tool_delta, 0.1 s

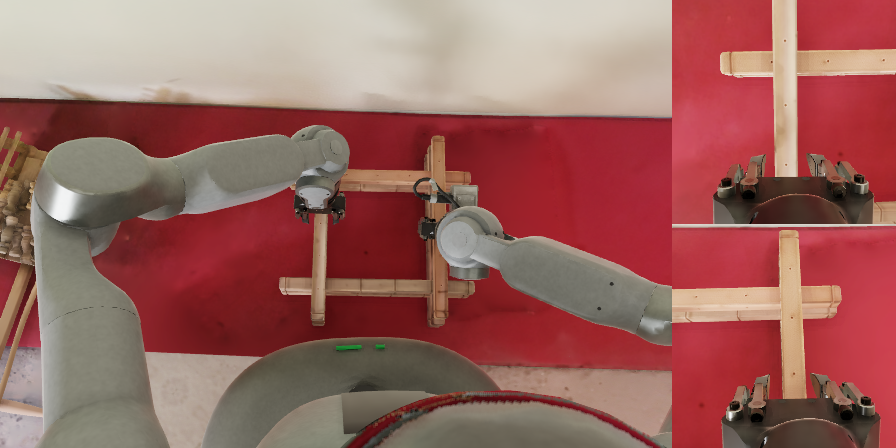R 199 1140 321, 0 94 34, 100 0 -2, 45. L -29 1137 328, 0 100 -5, 100 0 -2, 46. Camera 1247, 0 96 27, 100 0 0

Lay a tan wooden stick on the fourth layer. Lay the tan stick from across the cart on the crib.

R502500495500500500501 L499500494500500500499
